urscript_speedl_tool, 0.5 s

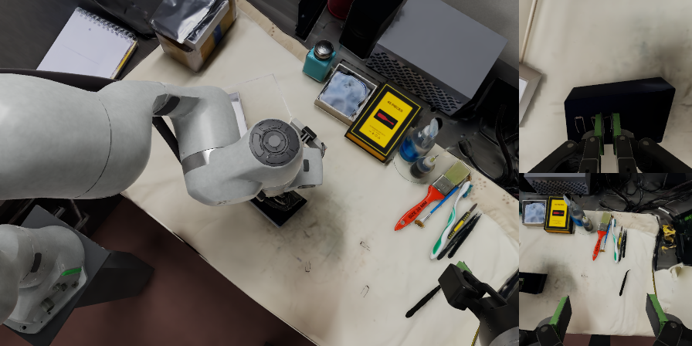R 299 609 -20, 25 88 40, 86 0 -52, 87. L 19 939 168, 0 100 0, 74 0 -67, 13. Camera 997, 0 98 21, 100 0 0

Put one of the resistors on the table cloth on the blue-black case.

speedl(in_tool([0.000, 0.000, 0.000, 0.00, 0.00, 0.00]), a=5) # right
rq_move(1) # right
speedl(in_tool([0.001, 0.000, -0.002, 0.00, 0.00, 0.00]), a=5) # left
rq_move(218) # left
